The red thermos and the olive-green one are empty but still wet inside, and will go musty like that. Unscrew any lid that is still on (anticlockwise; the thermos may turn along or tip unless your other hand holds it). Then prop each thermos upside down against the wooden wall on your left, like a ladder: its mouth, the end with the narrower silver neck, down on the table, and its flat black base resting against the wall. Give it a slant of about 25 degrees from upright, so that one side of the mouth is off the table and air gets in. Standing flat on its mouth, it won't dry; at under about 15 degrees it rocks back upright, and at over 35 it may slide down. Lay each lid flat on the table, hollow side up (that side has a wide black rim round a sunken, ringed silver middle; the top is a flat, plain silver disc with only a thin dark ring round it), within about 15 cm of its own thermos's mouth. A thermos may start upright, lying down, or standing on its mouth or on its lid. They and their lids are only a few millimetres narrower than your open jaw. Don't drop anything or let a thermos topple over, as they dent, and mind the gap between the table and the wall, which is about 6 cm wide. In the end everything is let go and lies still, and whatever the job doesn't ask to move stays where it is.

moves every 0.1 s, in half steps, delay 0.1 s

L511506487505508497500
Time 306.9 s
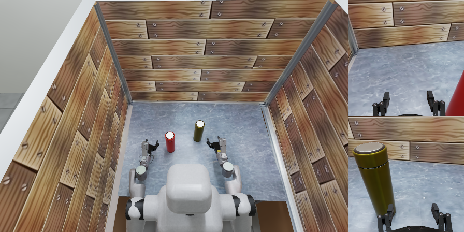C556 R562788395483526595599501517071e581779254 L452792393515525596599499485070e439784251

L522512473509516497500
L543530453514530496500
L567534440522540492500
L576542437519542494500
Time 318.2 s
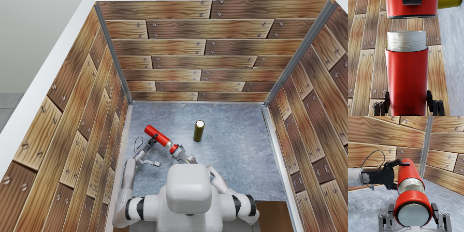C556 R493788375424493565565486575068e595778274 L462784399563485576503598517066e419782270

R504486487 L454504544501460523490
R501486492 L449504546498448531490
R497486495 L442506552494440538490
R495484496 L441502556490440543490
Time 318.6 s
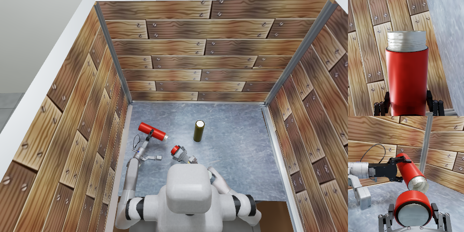C556 R494789373424493565565486575068e597777273 L453785407542494590482597515066e423783269

R495484496 L443500557487440544490
R495484496 L441496563481442544490
R495484496 L442498567477444545490
R497490497 L433494573472446545490
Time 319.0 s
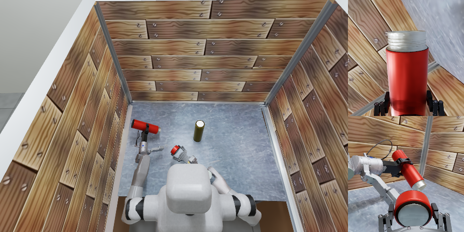C556 R494788373424492565565486575068e597777273 L439787419497513599450585488066e430786275

R497494497 L432496576466448544490
R498496499 L424492582461450540490
L422492588458450539490
L427490581461458533490
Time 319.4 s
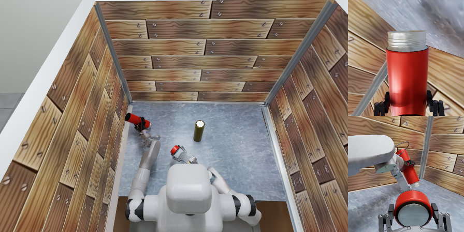C556 R494787373424491564565486575068e597777273 L423789433454529584438558447066e436782301

L437490574464466526490
L449494551471474518490e521398608
L465488535481482513490e515406581
L475486517490490511490
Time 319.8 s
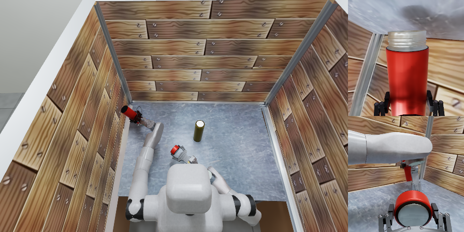C556 R494787373424491564565486575068e597777273 L410789447429538560448529420066e444763329

L488492504496496505490
hold
hold
L497500497
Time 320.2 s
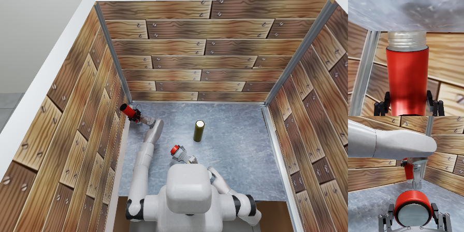C556 R494787373424491564565486575068e597777273 L408788449427537557449525418066e445757333

L497500497
L497500497
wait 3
L490506499
L481512500
L475514500
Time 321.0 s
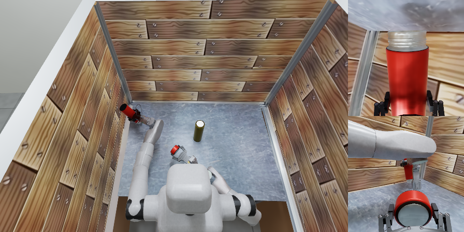C556 R494787373424491564565486575068e597777273 L407788449426537557449525418066e445757333

L477512501499500497490
L483506501
L489502501
L493502502
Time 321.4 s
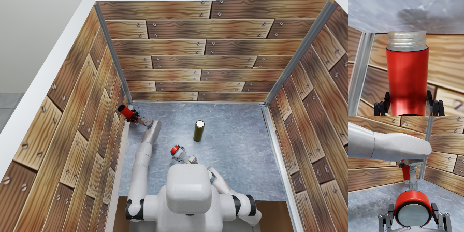C556 R494787373424491564565486575068e597777273 L403791449427538557449524418066e443757333

L496500501
L496498501
hold
hold
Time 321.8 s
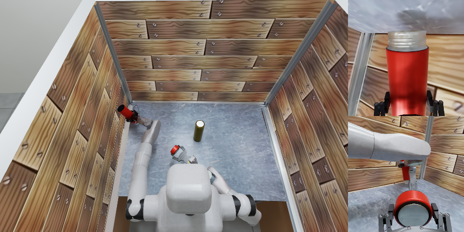C556 R494787373424491564565486575068e597777273 L402791449427538557449524418066e443757333

hold
L499498502501500498514
L499498502501500498505
hold
hold
